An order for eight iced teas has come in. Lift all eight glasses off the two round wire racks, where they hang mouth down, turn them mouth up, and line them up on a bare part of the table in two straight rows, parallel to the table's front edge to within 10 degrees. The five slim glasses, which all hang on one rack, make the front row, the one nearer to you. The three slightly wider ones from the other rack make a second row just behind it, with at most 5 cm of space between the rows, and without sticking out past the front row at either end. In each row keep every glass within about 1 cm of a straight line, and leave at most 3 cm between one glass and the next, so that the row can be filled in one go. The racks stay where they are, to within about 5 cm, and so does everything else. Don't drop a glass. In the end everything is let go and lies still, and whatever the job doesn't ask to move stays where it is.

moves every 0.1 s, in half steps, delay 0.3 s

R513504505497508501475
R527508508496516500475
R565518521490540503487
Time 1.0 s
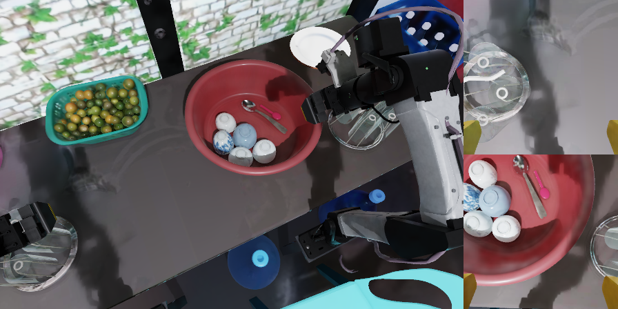C566 R561629338481589543590497544094 L401628267482588544591498542094

R596528529483560504500
R631540538478582506500
R649544541477594508500
R665542541480604507500
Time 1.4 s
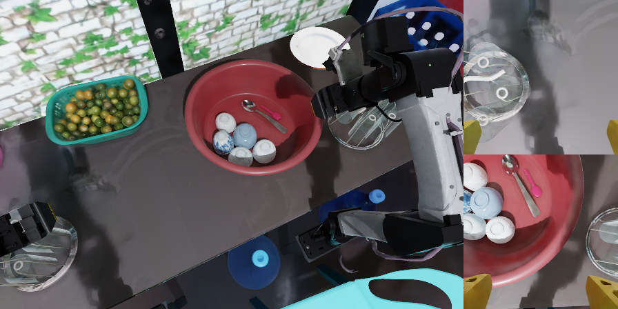C566 R569631341487590542596500530070 L401628267482588544591498542094

R670536538483606506500
R669530534486606503500
R667528529486604503500
R640526520489590500500
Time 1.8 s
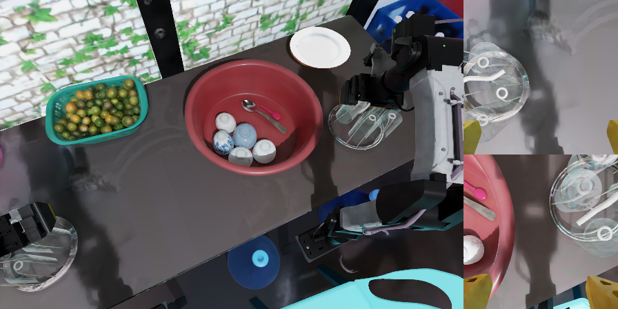C566 R595641348502596529597505477070 L401628267482588544591498542094

R618522516492576499500
R576522508494552498500
R550526504497536497500
R527522502499520497500
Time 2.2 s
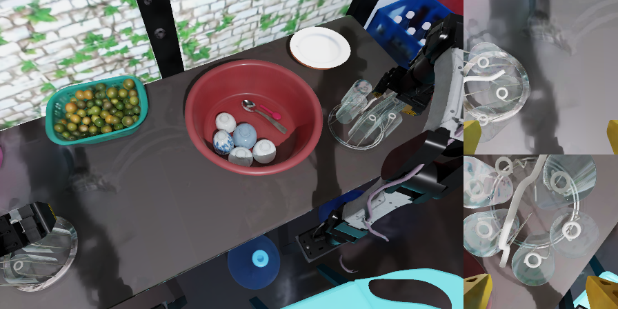C566 R619648353510598516575503434070 L401628267482588544591498542094

R517524500499512497500
R512520496496508499500
R512512496496506499500
R512506496499506497500
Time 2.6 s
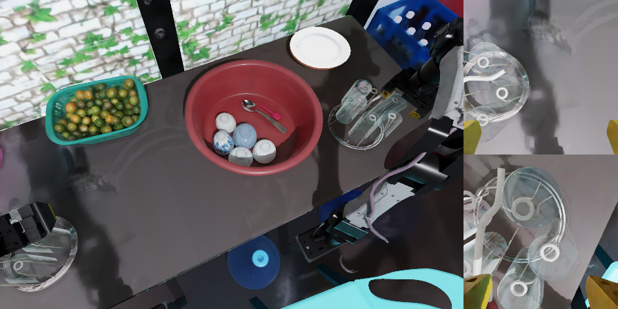C566 R623652354511598513566502425070 L401628267482588544591498542094

R511506498499504497500
R511506498
R511504498
R509504499
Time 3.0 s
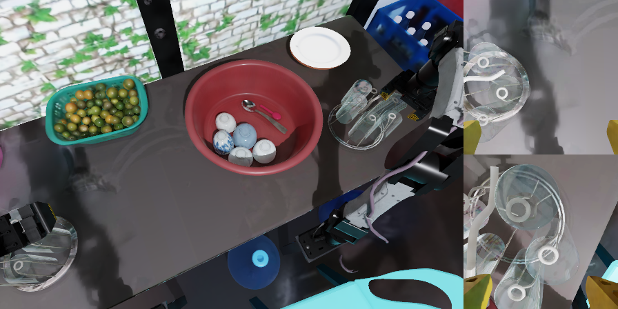C566 R623653353511599512566502425070 L401628267482588544591498542094

R507504498
R504502500
hold
hold
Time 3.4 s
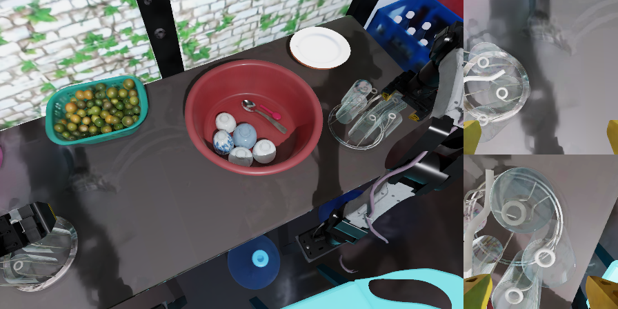C566 R625654353512599512565501424070 L401628267482588544591498542094

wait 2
R498490493503504499500
R497482486505506498500
R498492484503506497500
R498498484503506497500
R499524487500504500500
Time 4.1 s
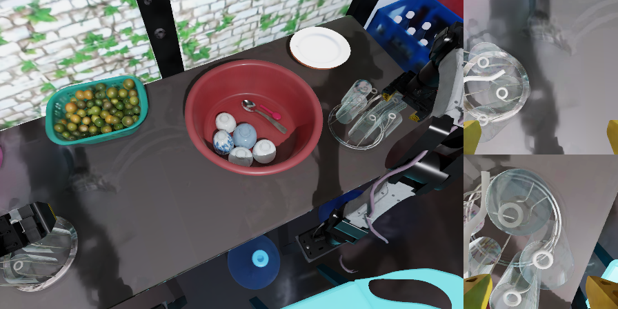C566 R625655353512599511564500423070 L401628267482588544591498542094

R498546489495502502500
R498548489494500504500
R499542491494500504500
R500526494
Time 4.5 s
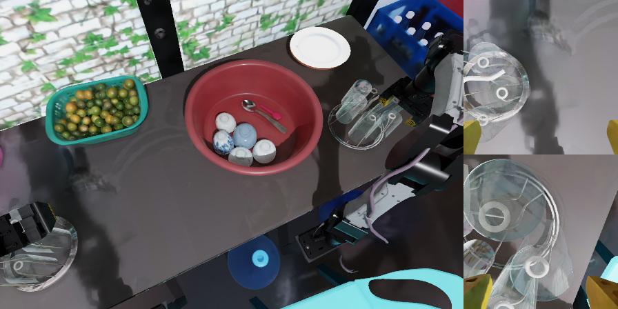C566 R625661351511599507562499421070 L401628267482588544591498542094

R500516496
R499506497
hold
hold
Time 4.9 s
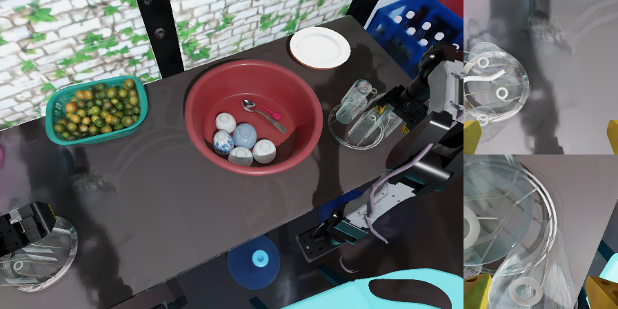C566 R625667350510599505561498421070 L401628267482588544591498542094

hold
R497500501499498502477 L513500510509506499500
R497500501499498502477 L529500518516512498500
R499492504500498500488 L564498544536526495500
R500484506503498499493 L599490566557542492500
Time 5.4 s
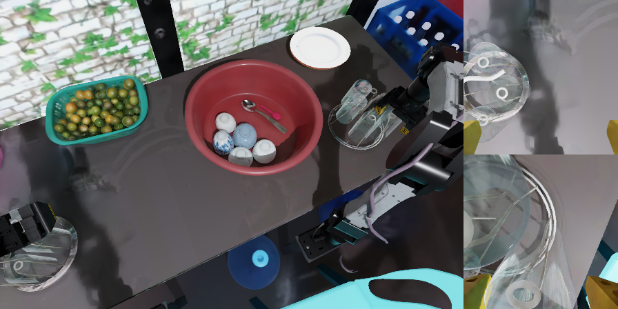C566 R625667350510599505561498421058 L401629267482588543591498542094

R499458508504498500493 L643488579571560483500
R496432511505498498493 L669490583577572474500
R491382512518498492490 L691494577574586469500
R486344509529496486490 L701496563567594466500
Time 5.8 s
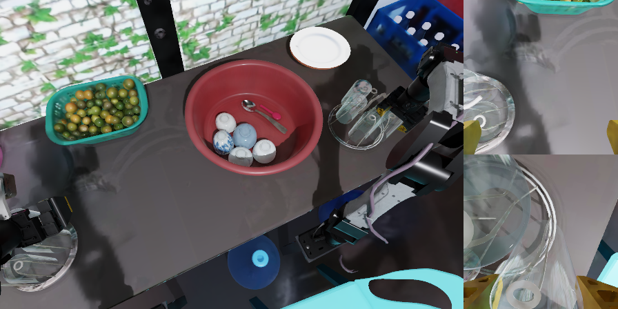C566 R625667350509599504561497421054 L410630278490574567597492524094

R479334498536498480490 L707506548559602465500
R473326487543498478490 L707514536550606466500
R458356481543498483490 L702520517541608471500
R450390480542500491490 L692526502535608475500
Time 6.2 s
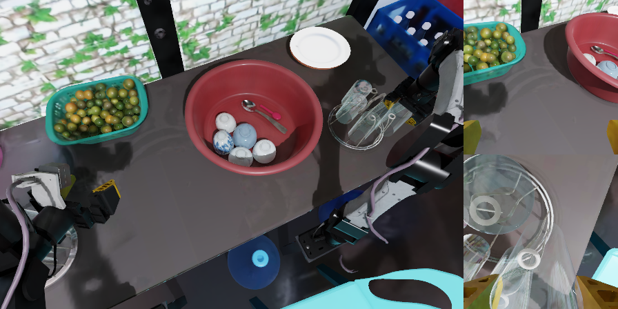C566 R625652350511599508562499421054 L438630294532536588595485472094

R414428488548496508490 L660516485528596483500
R384454495554492526490 L631510478520582488500
R341462496561484547490 L585504475511558494500
R312458493566480562490 L554496478506538496500
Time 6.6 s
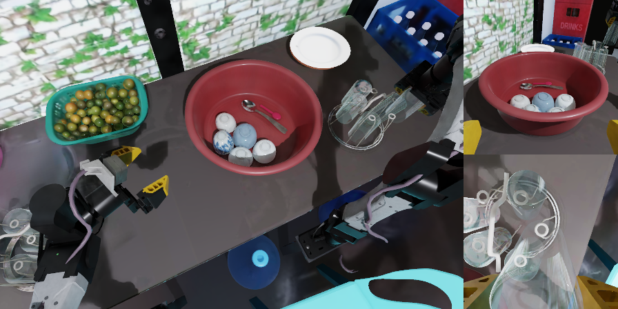C566 R619636347519594527562510423054 L467631301576507564565495424094

R294456484563472574490 L526484482503522497500
R284454476556464582490 L518480488505514498500
R281456462544456590490 L512480492503510499500
R278456452535448593490 L510482495503508499500
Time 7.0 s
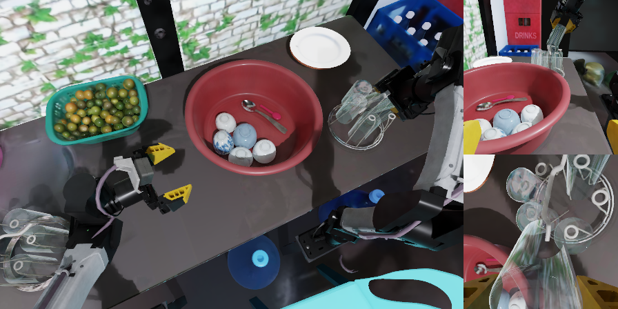C566 R596634347495583555562546437054 L477634298589502546546497411094

R281458434521440594490 L510482495503508499500
R282456419513432593490 L510480497504506500500
R292460401499424590490 L507480498504504500500
R301462388489418584490 L504486500
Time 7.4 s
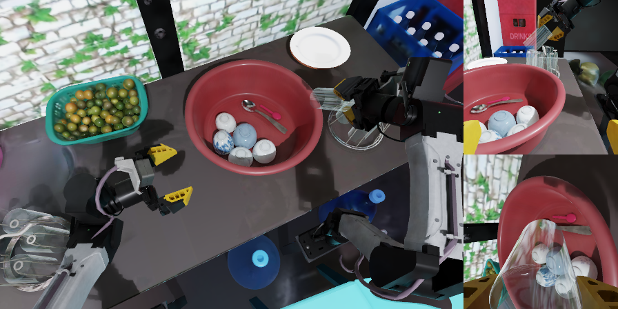C566 R565632344452558566549580465054 L478634298590502544544496410094

R314476376475412574490 L502492501
R327486370466406564490 L502496501
R346496367461402549490
R363506367458402535490
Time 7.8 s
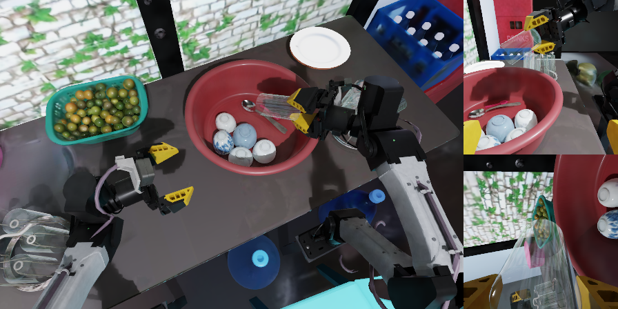C566 R532629333412527540523596486054 L479632297590501543543498410094

R386506378463414522490
R404500388470426512490
R419492410478450506490
R425482428486468503490
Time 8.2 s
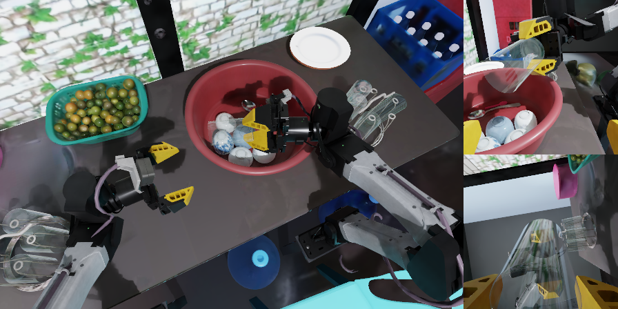C566 R506630316400505492506598483054 L479631297591501542543498410094

R441472449494484504490
R448462469502494507490
R469458490505502508490 L498500499
R483464500506504507490 L496500499
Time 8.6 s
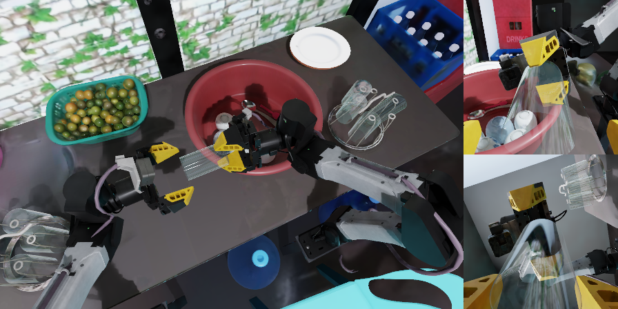C566 R494635303405503468513595472054 L479631297591501542542498409094

R493464502506504507490 L496500499
R494464500508500507490 L496500499
R495462496507500509490 L496500499
R496462494507498509490 L497500497
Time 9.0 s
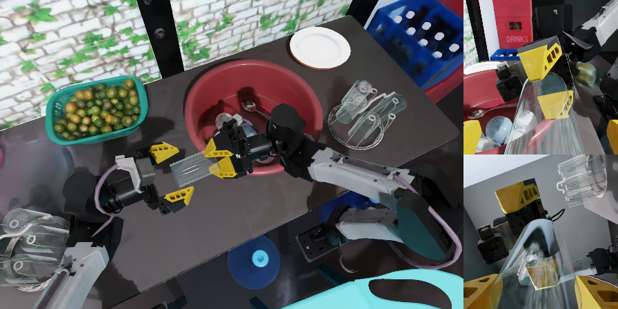C566 R491635303405504470513595471054 L479631297591501542542498409094

R496462494508498507490 L497500497
R496464494508498507504 L496500499
R496464494508498507490 L497500497
R498470495506498507493
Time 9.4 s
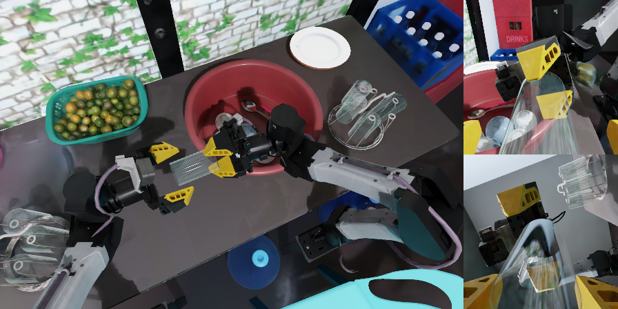C566 R490635303405504470512595471054 L479631297591501542542498409094

R500480496504498506493
R501486496503500503493
R501490496
R501492496
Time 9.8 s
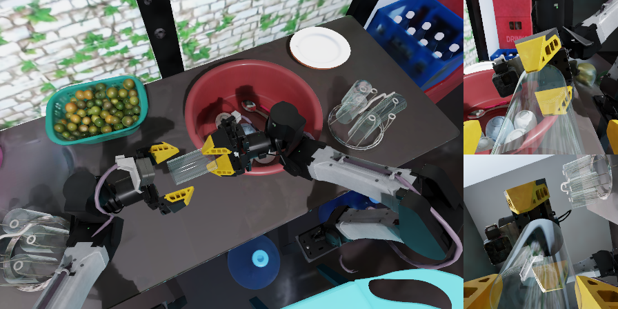C566 R489632303405502470511596473054 L479631297591501542542498409094

R503496499
hold
L500504500
L500504500
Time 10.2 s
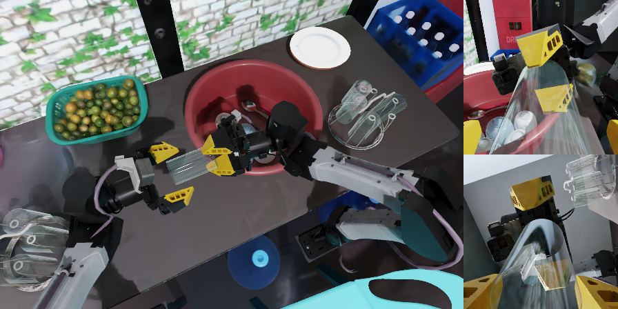C566 R490630302405501469509596475054 L479631297591501542542498409094

L500504500
L500504500500500500460
L500504500500500500460
L500504500498500499471
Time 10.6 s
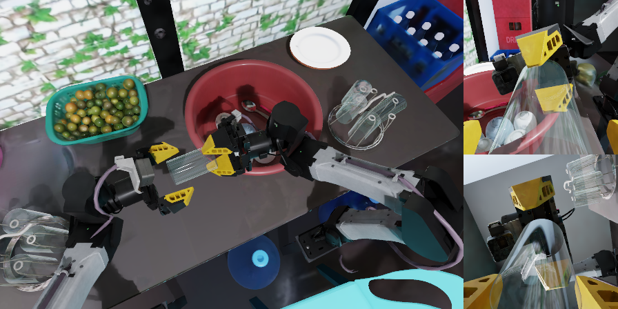C566 R490630302405501470509596474054 L479631297591501542542498409094

L500502500500500500491
L500502500500500500493
L500502500500500500493
L500502500500500500493
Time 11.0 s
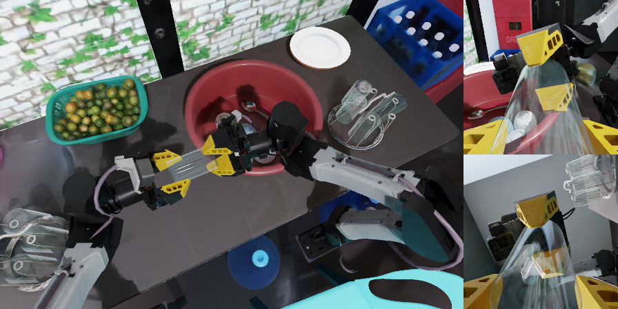C566 R490630302405501469510596474054 L479631297591501542542498409053

R499502502500500500525
R499502502500500500525
R499502502500500500516
L499492502
L499492502
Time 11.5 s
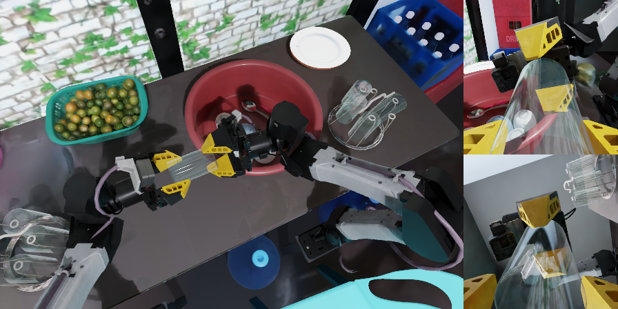C566 R490630302405501469509596474077 L479632297591501542542497409053

L499492502
R517504507 L499492502
R538504513 L499492502
R564504527503508499500 L497490497501496503490
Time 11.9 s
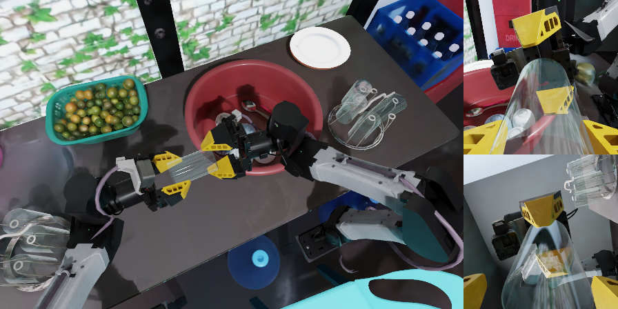C566 R490630302405501470509596475078 L479632297591501542542497409053

R586510532506512496500 L494486489499492504490
R598516545518530492500 L485494479489480513490
R602520553530544488500 L477498472488470521490
R616522567545558477500 L465510463486464542490
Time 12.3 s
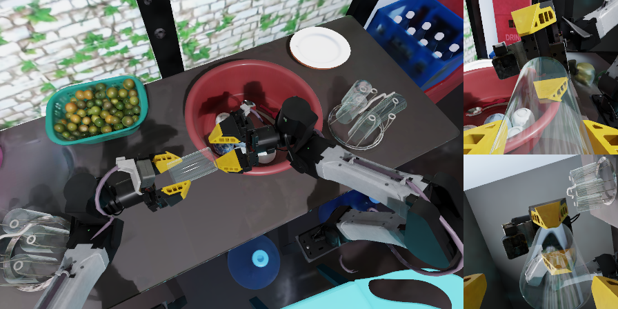C566 R498628308403501477507596475078 L479633296591504542542493410053

R629518587558570467500 L457522457483462560490
R642516598566570453494 L447530449485472582490
R649506601573566440494 L441530447488484596490
R657518598566556425500 L437544437484506607490
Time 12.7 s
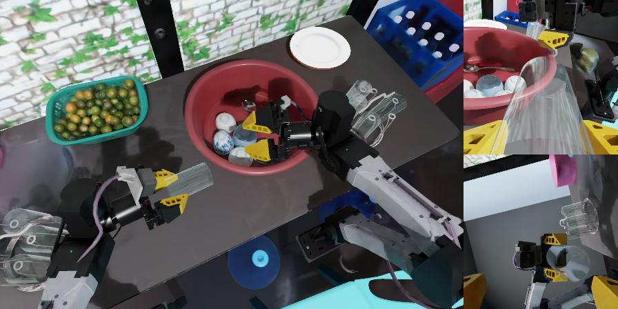C566 R518631318401515508513597480078 L475641286581531550558473423053

R665534594553548413500 L431560430473522614490
R672540587540538404500 L422566425468540616490
R679546576527530397500 L417570422462550614490
R684548563514518394500 L420580430466552598490
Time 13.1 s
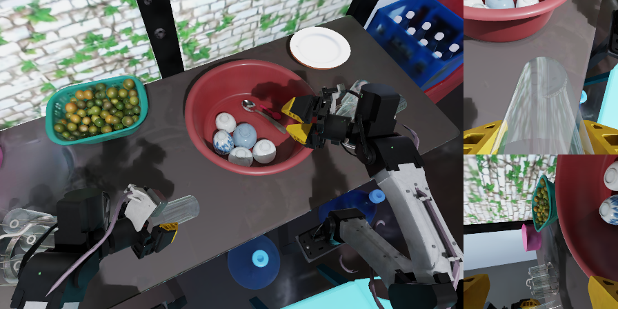C566 R544632333422538549540591493073 L467650270553577536569486429053

R688550552500510390500 L428590442469550580490
R688554541483500395500 L447604464479536554490
R690558531469494398500 L460620470481524538490
R673554518460486409500 L474592484489516522490
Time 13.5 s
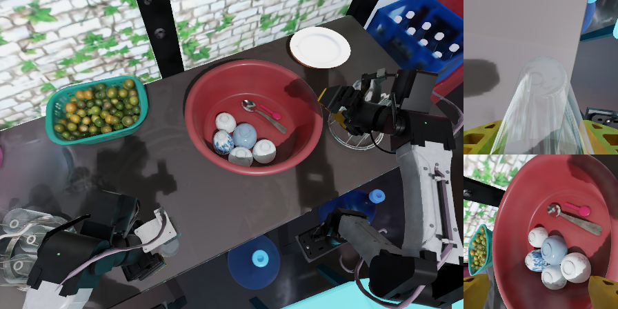C566 R572638344459565564577562486073 L458662257514599508552499415053

R656552507455482422500 L483564483490512515490
R617550498460482444500 L489536485492508510490
R586552495464484460500 L492522486493508508490
R546560488472488478500 L494516487493506508490
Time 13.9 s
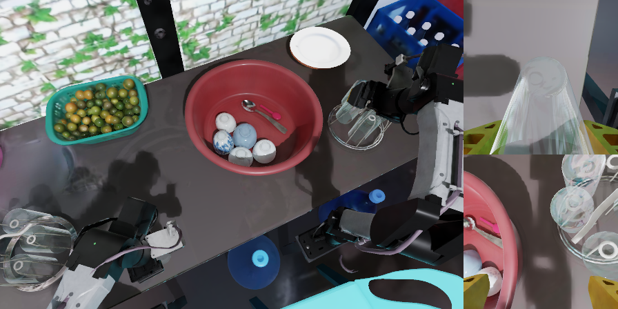C566 R600645349494587550596519480073 L454677255502600502546501411053

R523566485478492491500 L494514487493506506490
R506552490484494498500 L494514487493506506490
R499544491487494501500 L494514487493504506490
R498536495489496502500 L495512490493504506490
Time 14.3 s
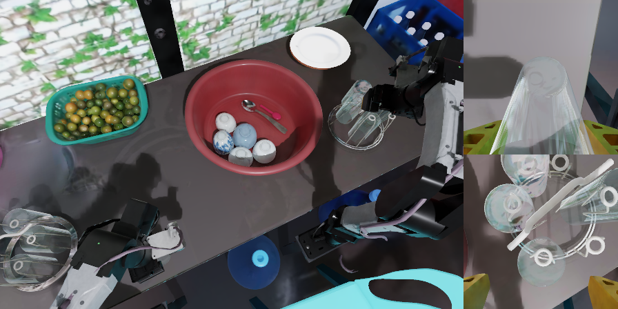C566 R609650350506592540599500484073 L454678255501600502545501411053

R496534494490496505500 L496508494496502505490
R497536492488496504500 L497504497
R495536492490496505500 L497502497
R494536493490498505500
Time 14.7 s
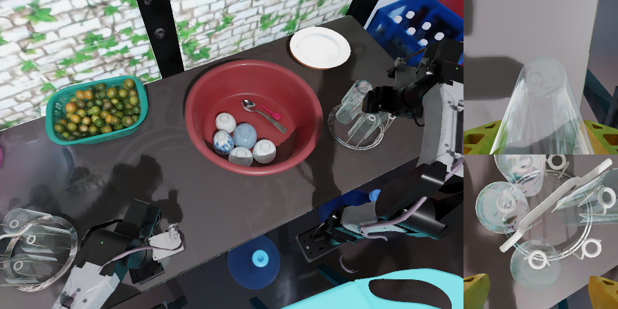C566 R610651350507592539599499485073 L454679254499600499544499410053

R495536492489498506500
R496528494490498505500
R495518496492498503500
R498510495
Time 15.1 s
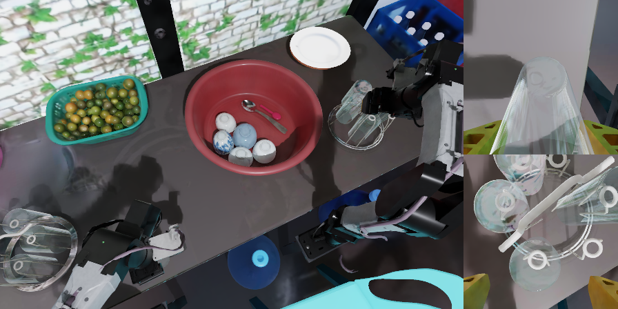C566 R610653349506593537599499486073 L453679253499600499543499410053

R498506495
R498504495
hold
hold
